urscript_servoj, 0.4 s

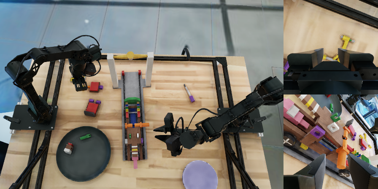R joints 28 84 36 14 34 -31, -92 -83 136, 17 87 -47, 71 23 67, 28. L joints 52 100 64 -69 -12 25, 191 324 70, -6 34 -94, 94 33 6, 30. Camera -307 -1 1037, 40 -1 -92, 1 -100 2
servoj([0.4937, 1.4653, 0.6360, 0.2440, 0.5993, -0.5417]) # right
rq_move(165) # right
servoj([0.9148, 1.7522, 1.1097, -1.2109, -0.2091, 0.4304]) # left
rq_move(160) # left

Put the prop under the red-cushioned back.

rq_move(163) # right
servoj([0.9153, 1.8237, 1.1567, -1.1991, -0.2578, 0.5146]) # left
rq_move(163) # left
